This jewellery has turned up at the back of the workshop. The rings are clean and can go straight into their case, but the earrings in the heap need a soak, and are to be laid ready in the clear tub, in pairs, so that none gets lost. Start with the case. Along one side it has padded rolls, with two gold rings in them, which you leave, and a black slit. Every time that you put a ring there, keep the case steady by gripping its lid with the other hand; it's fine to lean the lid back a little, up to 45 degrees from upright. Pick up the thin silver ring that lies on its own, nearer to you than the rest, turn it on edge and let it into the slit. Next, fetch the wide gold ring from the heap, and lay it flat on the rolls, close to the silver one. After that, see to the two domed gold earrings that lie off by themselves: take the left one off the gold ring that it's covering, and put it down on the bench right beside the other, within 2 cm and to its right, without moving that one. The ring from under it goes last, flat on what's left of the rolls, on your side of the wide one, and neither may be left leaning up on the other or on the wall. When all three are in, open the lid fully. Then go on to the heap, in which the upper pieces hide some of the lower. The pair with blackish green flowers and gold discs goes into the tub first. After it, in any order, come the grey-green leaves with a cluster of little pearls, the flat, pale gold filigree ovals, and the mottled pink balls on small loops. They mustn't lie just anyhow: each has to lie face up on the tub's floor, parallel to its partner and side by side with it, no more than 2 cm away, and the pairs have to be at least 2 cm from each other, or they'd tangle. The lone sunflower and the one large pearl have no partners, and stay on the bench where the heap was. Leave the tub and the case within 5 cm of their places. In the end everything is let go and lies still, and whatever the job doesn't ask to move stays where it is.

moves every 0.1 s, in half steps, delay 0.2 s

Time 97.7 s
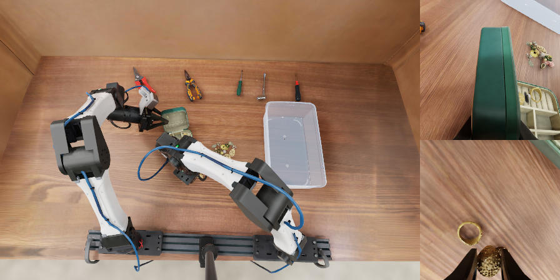C569 R491713302501600505579496561020 L462699349588546508527465410023

R564504499517586519500
R544512500510556510500
R532516498504534500500
R520510503504516498500
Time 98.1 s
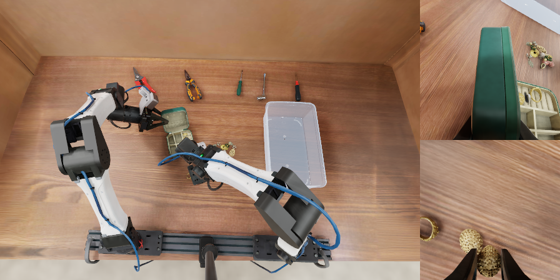C569 R497715301495599512596502528020 L462699349588546508527465410023

R516510503504508496500
R518510503504506496500
R520510501504504494500
R520510501504504494500
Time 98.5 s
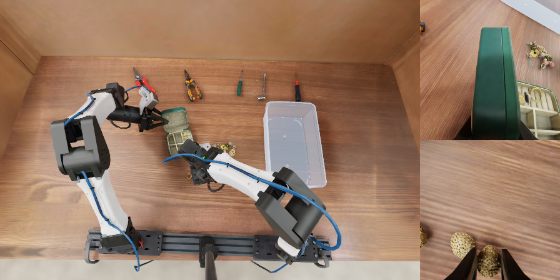C569 R497715302494599512597503523020 L462699349588546508527465410023

R520510501504502494500
R520510501502502494500
R520510501502502494500
R518508499502502494500
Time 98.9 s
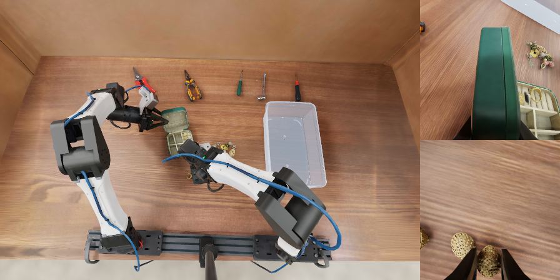C569 R497715302494599513597503522020 L462699349588546508527465410023

R514506499
R506502500
hold
hold
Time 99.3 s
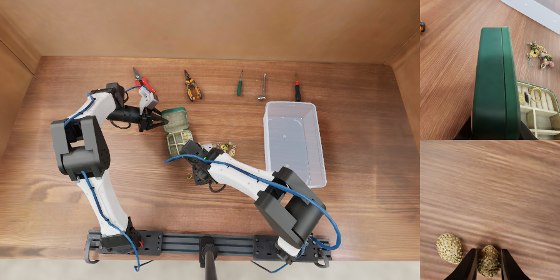C569 R500716302498599513598500522020 L462699349588546508527465410023

hold
hold
R500498500500500502514
R500498500500500502507
hold
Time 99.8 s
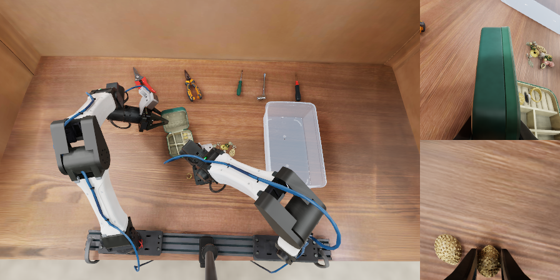C569 R500717302498599514598499522027 L462699349588546508527465410023

hold
R498496500
hold
R498496500
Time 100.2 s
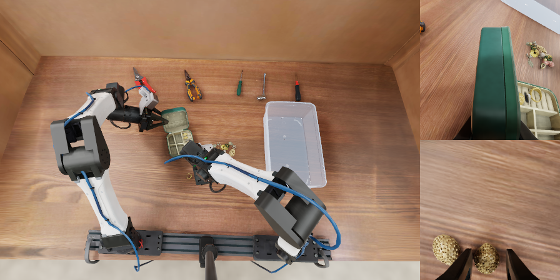C569 R500717302498599514598499521027 L462699349588546508527465410023

R496486500502500504500
R496476500504500506500
R496468502504500506500
R494460502506500508500
R464462500502456500504
R434466497498414494500
R406472501496384492500
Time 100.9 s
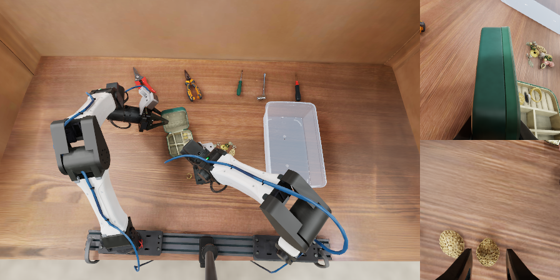C569 R501713302496599515597500524028 L462699349588546508527465410023

R392488495496368494500
R413502486494384492500
R429502485494402494500
R447504491496430498500
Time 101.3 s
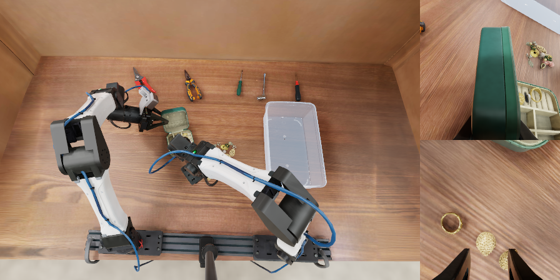C569 R489710303494599510571497570030 L462699349588546508527465410023

R460508492496452502500
R472508491496470502500
R474506491496480502500
R474504493498486502500
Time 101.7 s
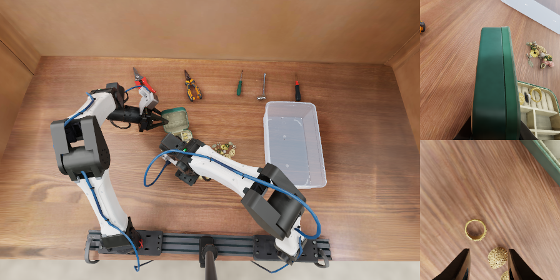C569 R485711302494600507552497586030 L462699349588546508527465410023

R474502493498488502500
R474502495498490502500
R474502495498490502500
R482502493498492502500
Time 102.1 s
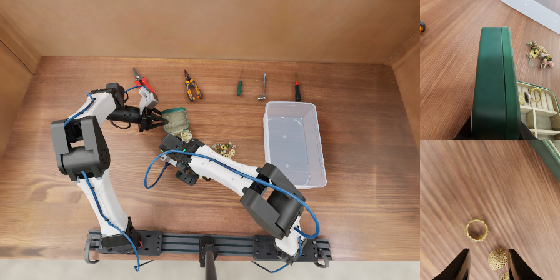C569 R484711302493600507549498587030 L462699349588546508527465410023

R490502494
R496500496
hold
hold
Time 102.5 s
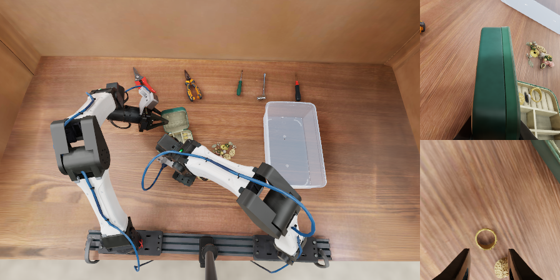C569 R482711302492600506546499589030 L462699349588546508527465410023

hold
R498510500498502498500
R498520498
R498526496498500496500
R500526496
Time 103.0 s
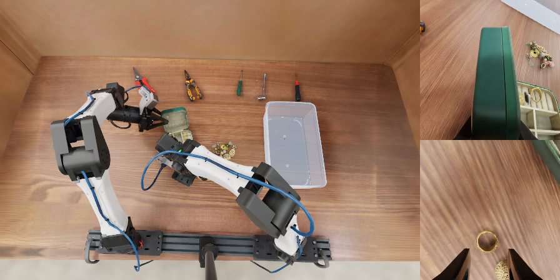C569 R482712302493600505546499589030 L462699349588546508527465410023

R500522498498502498500
R502520500
R504518500
R502516500498502498500
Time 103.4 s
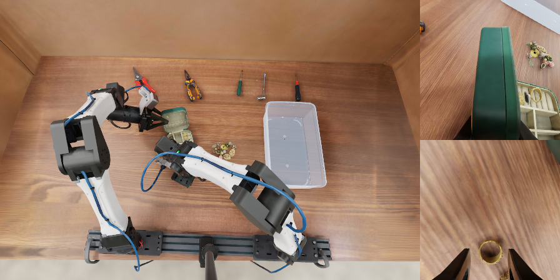C569 R481716301494600504545499589030 L462699349588546508527465410023

R504510500
R504508502
hold
hold
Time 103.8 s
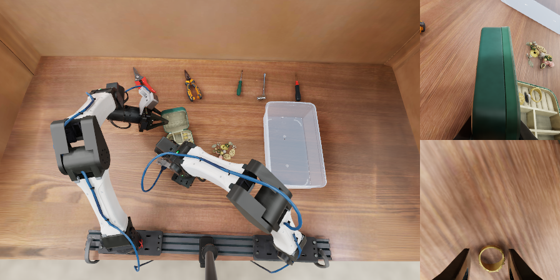C569 R481717301495600503545500589030 L462699349588546508527465410023

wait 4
R502502502500502500495
R502502500500502500495
R500502500500502500494
R502502500500502500494
R502502500500500500494
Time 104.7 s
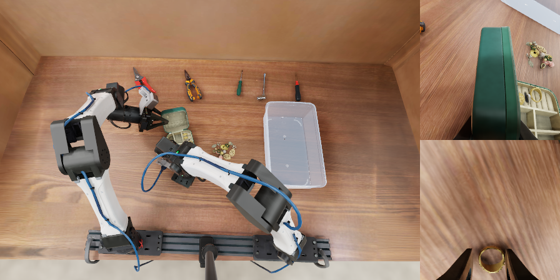C569 R481717301495600503545500589024 L462699349588546508527465410023

R502502498500500500494
R502502498500500498494
R504502498500500498494
R504502498500502498495
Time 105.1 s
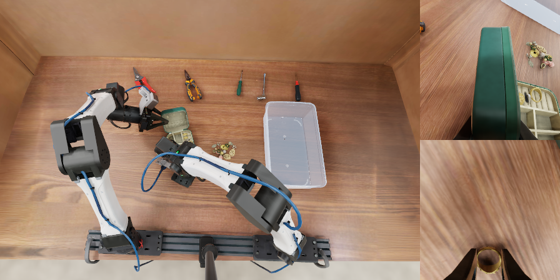C569 R481717301495600503545500589020 L462699349588546508527465410023

R504502498500502498507
R504502498
R504502500
R504502500
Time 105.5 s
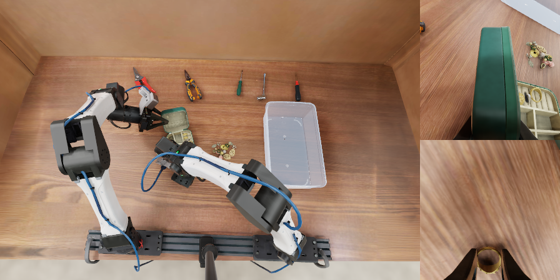C569 R481717301495600503546500589020 L462699349588546508527465410023

R504502500
R504502498
hold
R504502498
R504502498
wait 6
R502490500500500502500
R502478500502500504500
R500468500504498506500
R496458500504498508500
R494434532504530508500
R487410565506562510500
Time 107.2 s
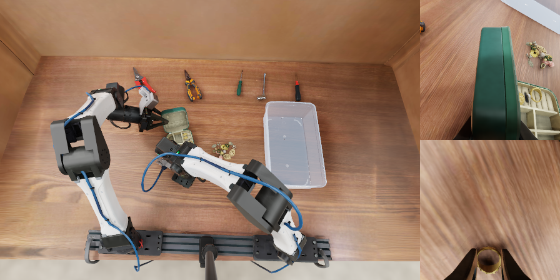C569 R483717300497600501547500588020 L462699349588546508527465410023

R473410603513592515500
R468434626517610517500
R481470613511610511500
R491490599506606508500
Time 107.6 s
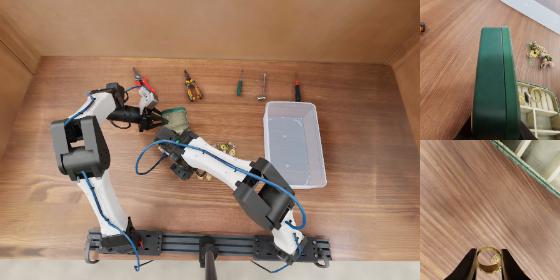C569 R481707310495600505574500567020 L462699349588546508527465410023

R488484583508586508500
R486474573510570510500
R485476555510548510500
R488482545510534508500
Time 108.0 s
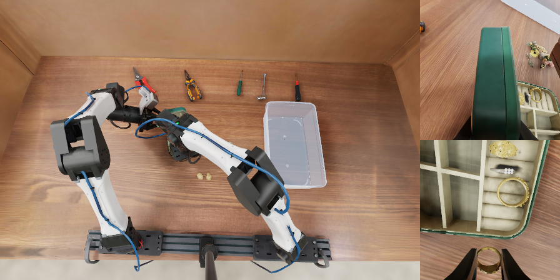C569 R482708320498600506596500527020 L462699349588546508527465410023

R492486532508520506500
R491484528508512504500
R491480528510508504500
R489480529510504506500
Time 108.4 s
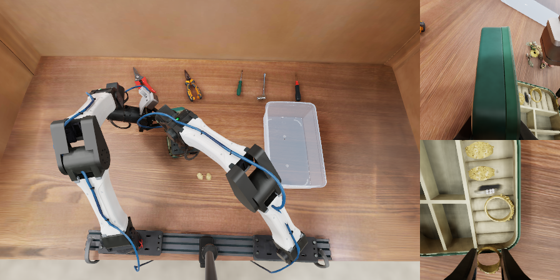C569 R482709322499600506599500515020 L462699349588546508527465410023

R489480529510504506500
R489480527508502506500
R491482524508502504500
R495490516506502502500
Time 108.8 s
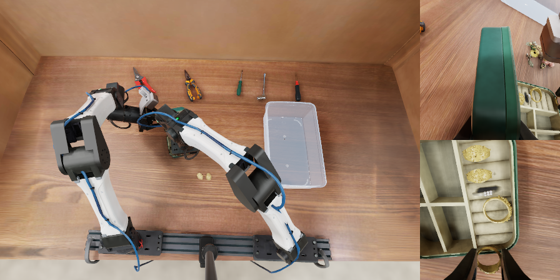C569 R481707324498600508599501513020 L462699349588546508527465410023

R498498506
hold
hold
hold
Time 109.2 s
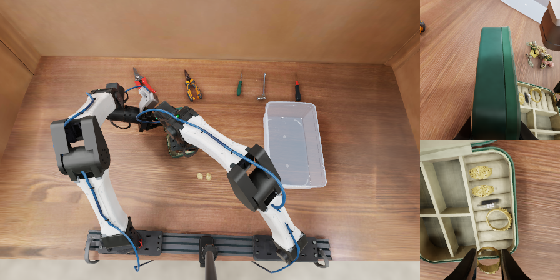C569 R481706326498599511599501512020 L462699349588546508527465410023

hold
R498506502
R498512504
R500514502
R502514500496500498500
R504512498
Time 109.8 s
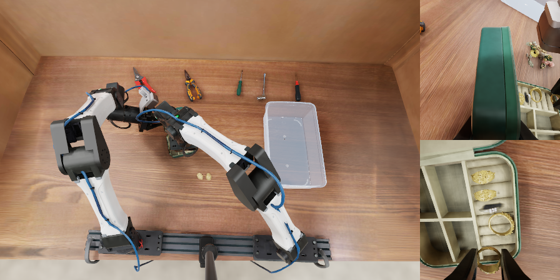C569 R480707326497599511599502512020 L462699349588546508527465410023

R504510498
R504504498
R504500496
R504500496
